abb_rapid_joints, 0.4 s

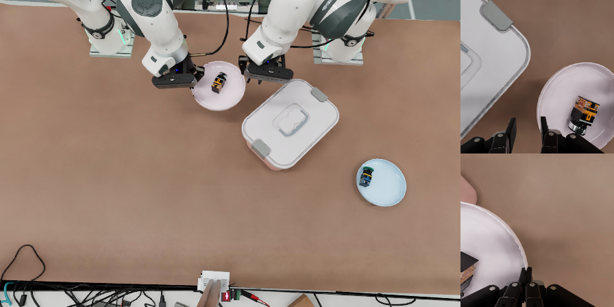R joints 29 -1 19 -127 9 131 41, 348 -103 235, -3 15 -99, 1 -99 -15, 3. L joints -9 -5 -36 -121 -13 122 -37, 365 105 305, -2 -17 -99, -2 -98 17, 34. Camera 860 33 1052, -31 0 -95, -3 100 1
T_ROB_R: MoveAbsJ [29.0,-1.4,19.1,-127.5,9.5,131.3,41.0], vmax, fine, tool0;
T_ROB_R: g_MoveTo 3.2;
T_ROB_L: MoveAbsJ [-8.6,-4.9,-35.8,-120.8,-13.3,122.5,-37.4], vmax, fine, tool0;
T_ROB_L: g_MoveTo 34.0;

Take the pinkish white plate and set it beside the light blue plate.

T_ROB_R: MoveAbsJ [29.3,0.6,19.2,-124.1,5.3,130.3,45.4], vmax, fine, tool0;
T_ROB_R: g_MoveTo 0.1;
T_ROB_L: MoveAbsJ [-8.8,-3.5,-36.3,-121.2,-11.8,124.6,-39.0], vmax, fine, tool0;
T_ROB_L: g_MoveTo 33.6;
